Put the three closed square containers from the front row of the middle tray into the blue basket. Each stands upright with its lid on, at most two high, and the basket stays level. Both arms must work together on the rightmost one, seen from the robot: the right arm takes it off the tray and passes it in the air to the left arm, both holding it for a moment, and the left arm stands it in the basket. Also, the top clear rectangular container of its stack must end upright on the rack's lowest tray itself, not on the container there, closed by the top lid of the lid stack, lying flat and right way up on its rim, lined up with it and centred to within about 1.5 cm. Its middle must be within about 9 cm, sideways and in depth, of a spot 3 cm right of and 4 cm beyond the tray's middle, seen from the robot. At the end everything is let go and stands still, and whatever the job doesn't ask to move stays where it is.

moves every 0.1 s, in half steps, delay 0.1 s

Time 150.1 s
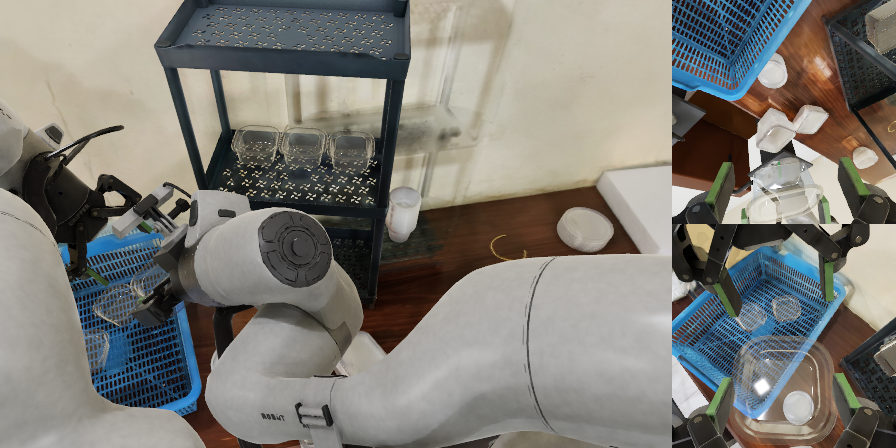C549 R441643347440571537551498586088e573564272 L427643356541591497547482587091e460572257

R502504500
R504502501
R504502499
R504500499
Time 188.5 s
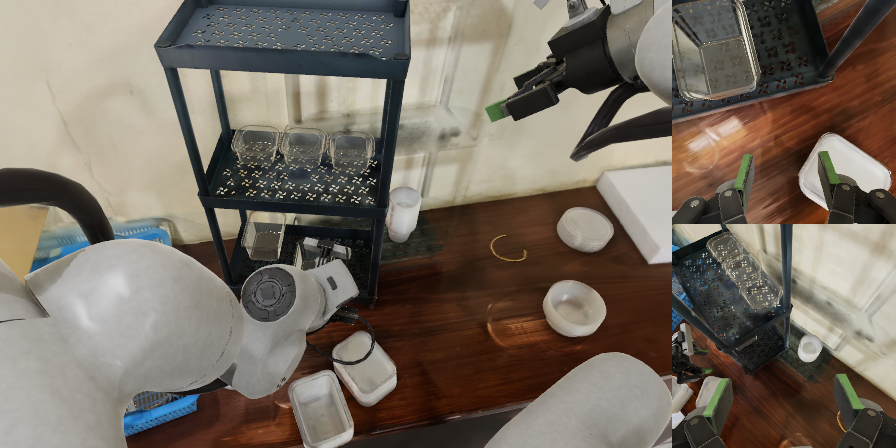C549 R562603400444571543561500579090e610582255 L499701368519587545595494470061e449567277

L549484459475508501528
L542488462483500503518
L533494468489492502508
L526498473495486503500
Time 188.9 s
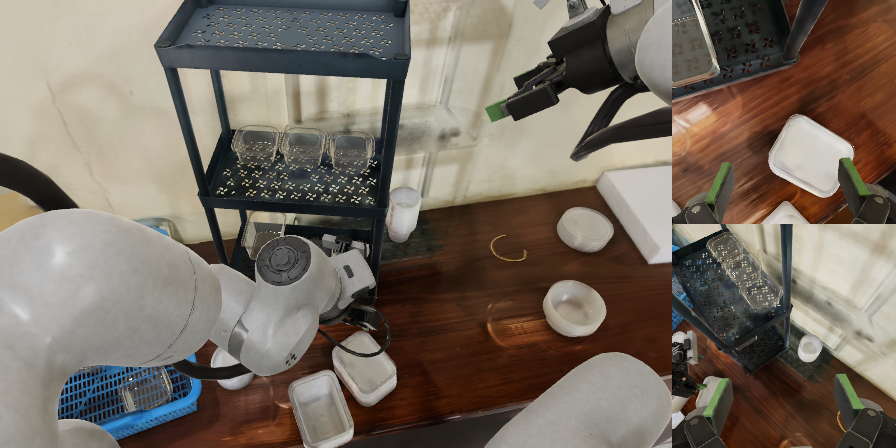C549 R562603400444571543561500579090e610582255 L507698362523593529593488466091e440564279

L518498479497484504500
L516498483501482504500
L513496488503480505500
L510496492505480507500
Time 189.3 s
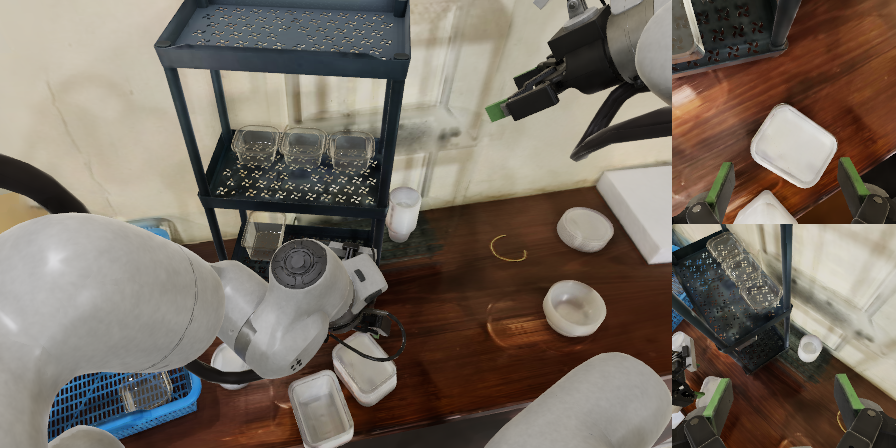C549 R562603400444571543561500579090e610582255 L511698357522594526595486473091e440564277

L509496496507478507500
L509494498509476508500
L509494496511472508500
L509494494513468509500
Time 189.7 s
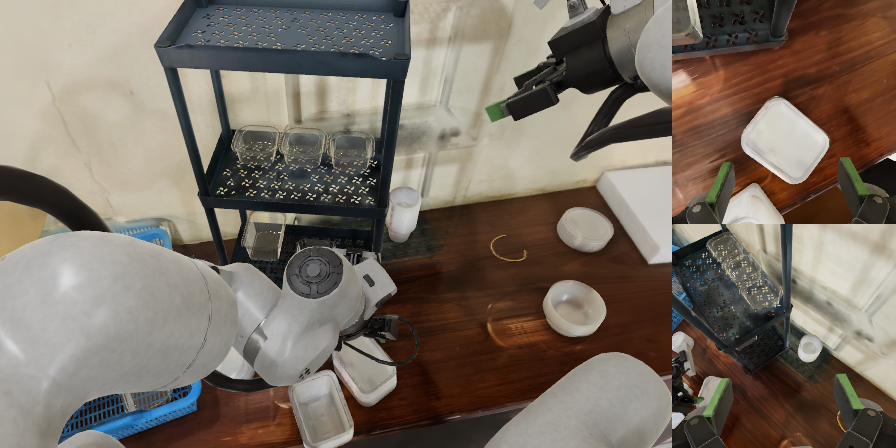C549 R562603400444571543561500579090e610582255 L513698354518595527597486482091e443565273

L512494492516462509500
L512494492518456512500
L512498490520452512500
L514500491524448515500
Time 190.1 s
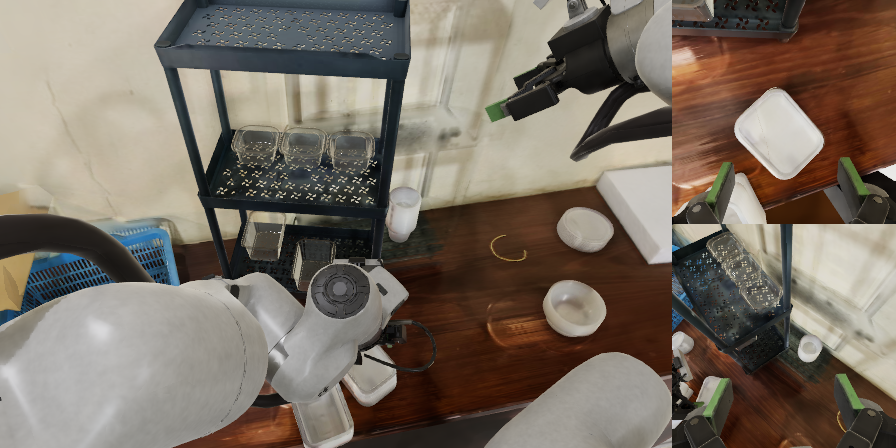C549 R562603400444571543561500579090e610582255 L515699351512595530599488495091e449566266

L513504495525446515500
L513506496527444516500
L512510502527446518500
L511512506527448518500
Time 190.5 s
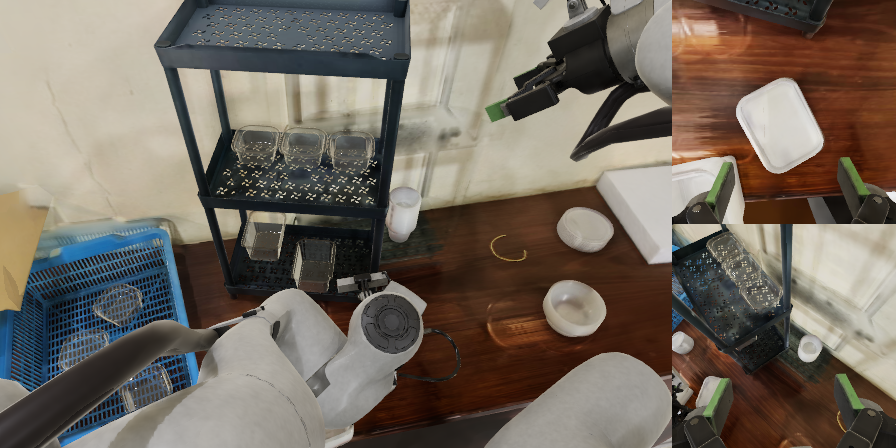C549 R562603400444571543561500579090e610582255 L518701346497594535597495523091e461573250

L512514511525454515500
L513516515522458513500
L513520519520464510500
L512520521517468507500
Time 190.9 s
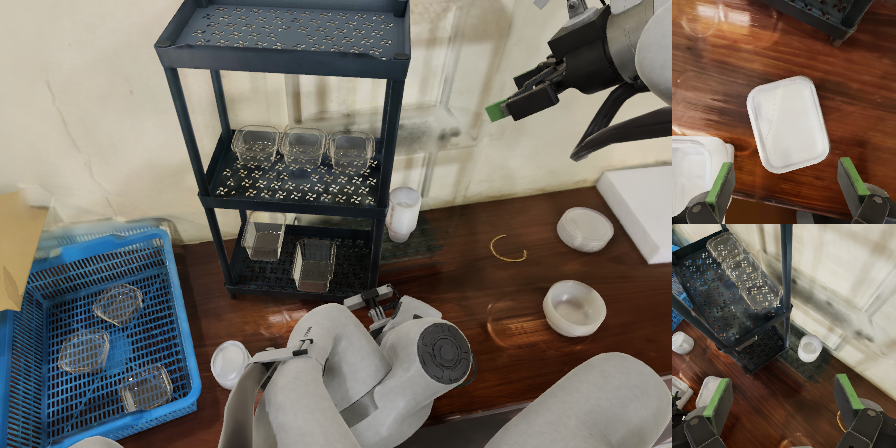C549 R562603400444571543561500579090e610582255 L518704344483591539591500542091e470582240

L512516521513476505500
L513514519511482504500
L513514519510484502500
L513516517508486502500
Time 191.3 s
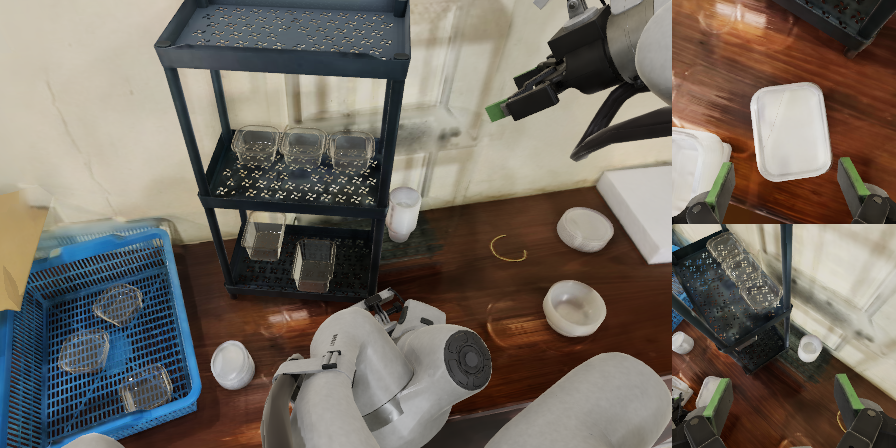C549 R562603400444571543561500579090e610582255 L519707345473588539584502554091e476590237

L515518515508488500500
L514514513506490499500
L514508511506494499500
L513504509506496499500
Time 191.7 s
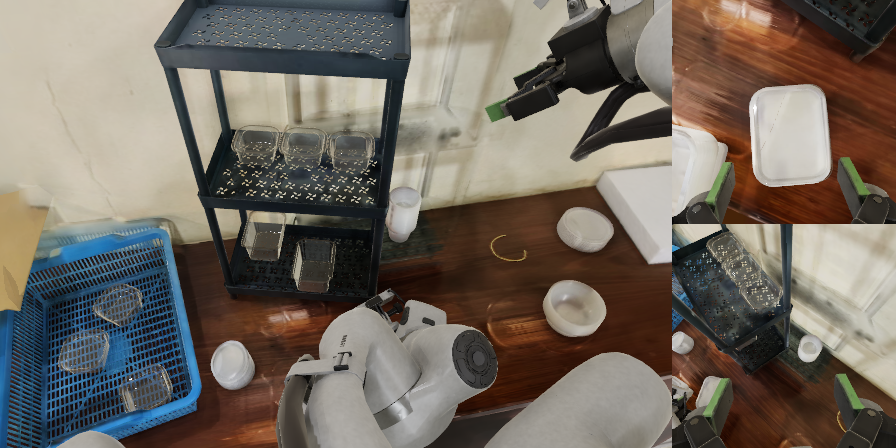C549 R562603400444571543561500579090e610582255 L519709346471587539582502558091e479592238

L513500509507498497500
L513500507507498497500
L513500507507498497500
L511500506506498499500
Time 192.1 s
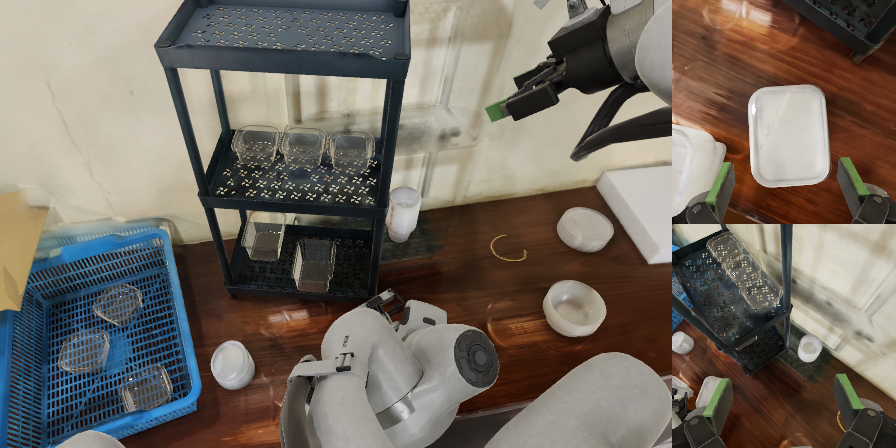C549 R562603400444571543561500579090e610582255 L519710347470587539581502559091e480593237

L507500505
L504500503
hold
hold
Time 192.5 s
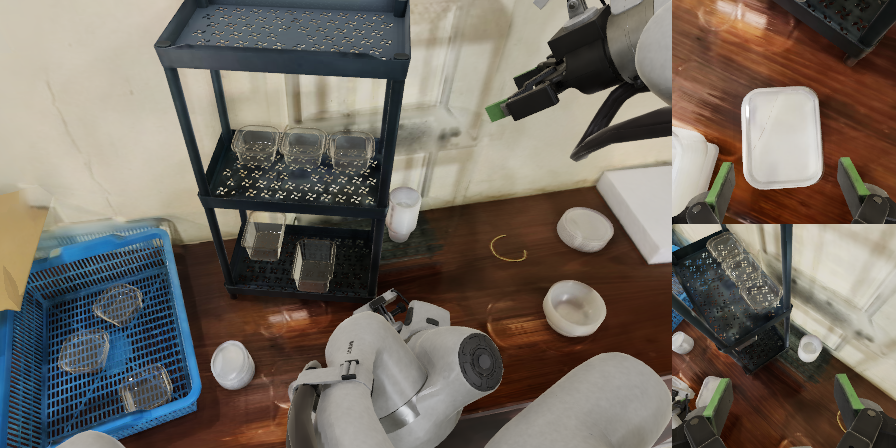C549 R562603400444571543561500579090e610582255 L521710348470586541581500559091e481596236

L499498496
L498496498
L498496498
L498496498
L498496498
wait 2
